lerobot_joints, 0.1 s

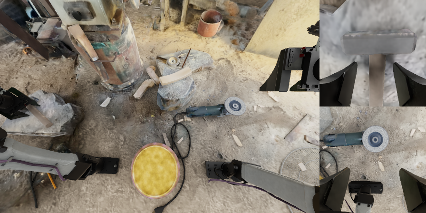R joints -10 85 108 -86 -5 -10, 276 -351 320, 47 0 -88, 1 -100 0, 87. L joints 56 117 95 -44 -1 -1, 253 687 95, 21 35 -92, 84 -54 -2, 62. Camera 94 3 612, 35 3 -94, 3 -100 -2
{"right_j1.pos": -10.3, "right_j2.pos": 84.8, "right_j3.pos": 108.4, "right_j4.pos": -85.9, "right_j5.pos": -4.9, "right_j6.pos": -9.9, "right_grip.pos": 100, "left_j1.pos": 55.6, "left_j2.pos": 116.9, "left_j3.pos": 94.5, "left_j4.pos": -44.0, "left_j5.pos": -1.5, "left_j6.pos": -1.1, "left_grip.pos": 72}

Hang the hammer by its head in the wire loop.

{"right_j1.pos": -10.3, "right_j2.pos": 84.8, "right_j3.pos": 108.4, "right_j4.pos": -85.9, "right_j5.pos": -4.9, "right_j6.pos": -9.9, "right_grip.pos": 100, "left_j1.pos": 55.4, "left_j2.pos": 117.3, "left_j3.pos": 95.1, "left_j4.pos": -44.2, "left_j5.pos": -1.0, "left_j6.pos": -1.2, "left_grip.pos": 71}
